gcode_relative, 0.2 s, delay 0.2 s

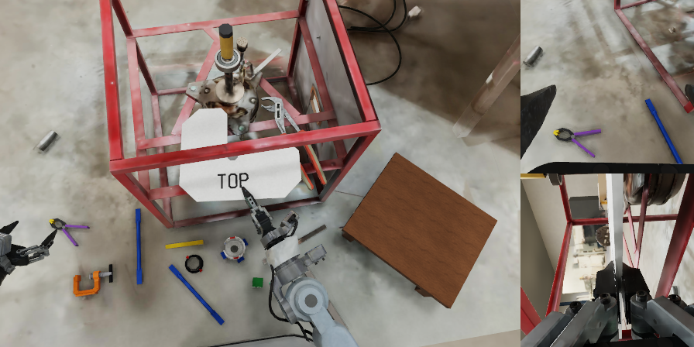R 421 -63 444, 93 36 -7, -5 -6 -100, 4. L 420 469 367, 76 -28 -58, -34 -94 0, 101. Camera 170 -26 1297, 32 -9 -94, -14 -99 5

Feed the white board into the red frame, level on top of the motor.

T1 G91 G1 X36.2 Y-0.9 Z-4.8 A0.2 B0.3 C-0.1 S0.0
